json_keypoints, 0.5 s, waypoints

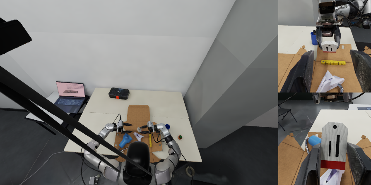R 300 -11 181, -14 98 -16, 99 14 -3, 34. L 292 70 224, 8 -99 -13, -100 -8 0, 49. Camera -79 -15 1034, 69 4 -72, 5 -100 0
{"right": {"points": [316.5, -128.3, 200.2, 273.4, -14.6, 182.2, 326.5, -7.3, 180.7]}, "left": {"points": [282.1, 188.7, 238.6, 257.8, 67.2, 223.5, 326.3, 73.0, 223.5]}}

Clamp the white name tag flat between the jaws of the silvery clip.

{"right": {"points": [317.9, -126.6, 209.2, 292.0, -10.0, 193.4, 311.9, -7.4, 193.4]}, "left": {"points": [282.8, 181.6, 236.3, 256.6, 60.4, 220.5, 326.4, 65.5, 220.5]}}
